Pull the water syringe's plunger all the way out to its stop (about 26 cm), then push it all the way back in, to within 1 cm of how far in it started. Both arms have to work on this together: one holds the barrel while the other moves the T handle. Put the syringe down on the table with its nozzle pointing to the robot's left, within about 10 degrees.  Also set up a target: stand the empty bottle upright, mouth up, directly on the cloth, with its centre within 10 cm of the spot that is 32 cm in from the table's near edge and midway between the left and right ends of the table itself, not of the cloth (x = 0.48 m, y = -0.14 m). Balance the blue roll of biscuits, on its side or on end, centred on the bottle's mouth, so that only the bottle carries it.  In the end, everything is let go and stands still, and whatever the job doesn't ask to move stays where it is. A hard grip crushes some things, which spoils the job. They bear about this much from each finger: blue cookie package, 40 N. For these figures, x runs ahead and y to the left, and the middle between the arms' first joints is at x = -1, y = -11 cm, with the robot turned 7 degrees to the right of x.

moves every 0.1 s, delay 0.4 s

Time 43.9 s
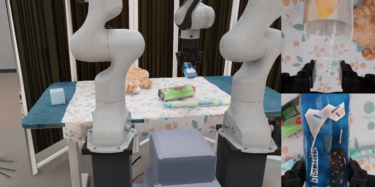C517 R561573567501600501600499493048e598446474 L454543609507598482595499531030e468452505

L587481512479487487490e512530549
L587481511479487486490e513531546
L582490511480487486490
L577499511480487486490
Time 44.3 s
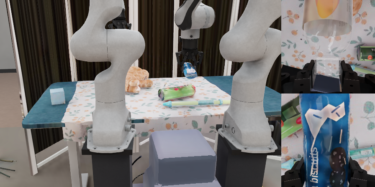C517 R561573567501600501600499493048e598446474 L480537607518591463589500545030e470456514

L563522511481487485490
L553541510481487484490
L541563509482487482490
L535578509482486482490
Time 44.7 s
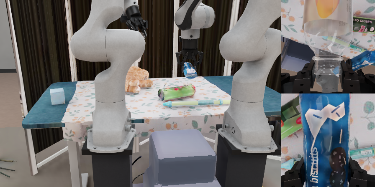C517 R561573567501600501600499493048e598446474 L506531606536578449582500557030e473462523

L528581507485487483490
L523577506487488484490
L515561505492491487490
L510546505496494489490
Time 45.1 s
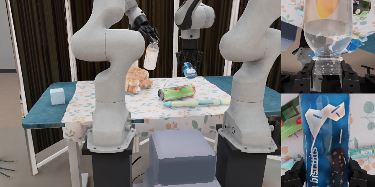C517 R561573567501600501600499493048e598446474 L521539606551564442575500566030e475467530

L505528506499496492490
L503517507501497493490
L502509507502498494490
L502506507503498495490
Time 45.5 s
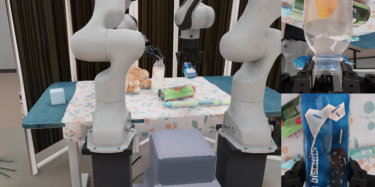C517 R561573567501600501600499493048e598446474 L529565605565547440566504575030e475478540

L502505507503498495490
L502504507502499495490
L502504507502499495490
L502503507502499495490
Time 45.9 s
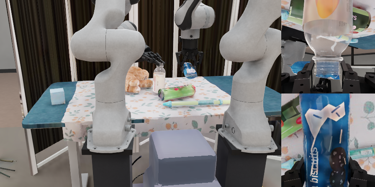C517 R561573567501600501600499493048e598446474 L529570605567544440565504576030e474481542

L502503507502499495490
L501504506502499495490
L501504505501499497490
L501503504
